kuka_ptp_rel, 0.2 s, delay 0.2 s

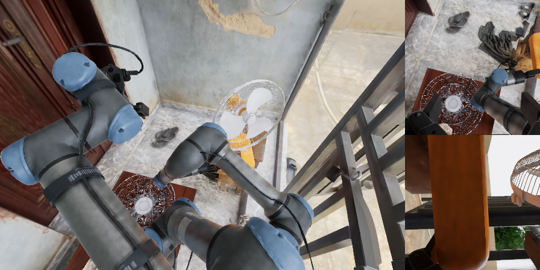R joints -40 -164 -79 -122 38 93, 527 -115 104, 20 -98 5, -1 5 100, 88. L joints -44 -54 -110 -85 70 40, 374 273 667, 47 -1 -88, 2 -100 2, 88. Camera -103 27 1153, 63 0 -77, 0 -100 0

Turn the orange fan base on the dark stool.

R: PTP_REL {A1 0.04, A2 -0.80, A3 2.41, A4 -1.61, A5 0.03, A6 -0.01}
R: GRIP(87.5)
